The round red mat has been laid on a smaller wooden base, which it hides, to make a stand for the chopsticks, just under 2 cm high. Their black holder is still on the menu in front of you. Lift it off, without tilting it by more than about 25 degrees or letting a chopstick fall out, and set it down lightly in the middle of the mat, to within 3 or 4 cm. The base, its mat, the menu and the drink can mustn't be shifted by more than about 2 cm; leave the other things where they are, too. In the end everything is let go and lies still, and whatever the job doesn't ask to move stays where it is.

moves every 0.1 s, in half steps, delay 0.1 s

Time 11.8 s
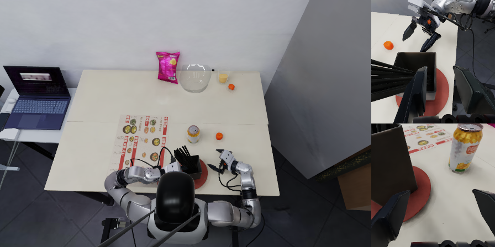C562 R532759341421541546551501586083e568740272 L504734313588544519521500402034e425729300

hold
hold
hold
hold
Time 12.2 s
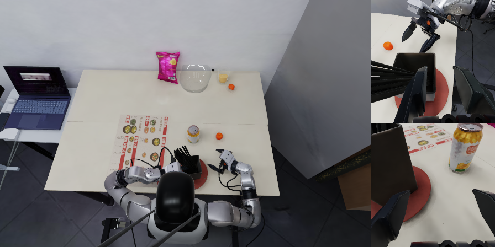C562 R532759341421541546551501586083e568740272 L504734313588544519521500402034e425729300

hold
hold
hold
hold
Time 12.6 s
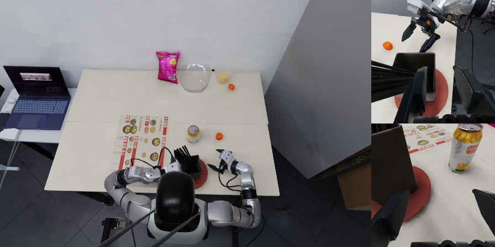C562 R532759341421541546551501586083e568740272 L504734313588544519521500402034e425729300

hold
hold
hold
hold
